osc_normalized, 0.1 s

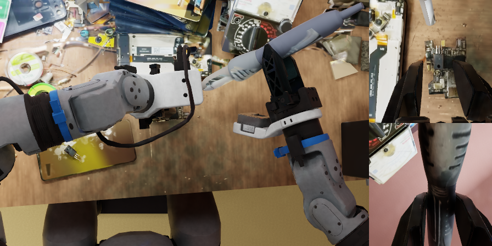R 297 -188 155, 95 26 -14, -11 75 65, 26. L 247 -58 21, 5 -52 -85, -99 -10 0, 30. Camera 170 15 697, 5 -14 -99, -1 -99 14

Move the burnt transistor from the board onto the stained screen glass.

[0.000, 0.000, 0.000, 0.000, 0.000, 0.000, 1.00, 0.000, 0.000, 0.000, 0.000, 0.000, 0.000, 0.29]
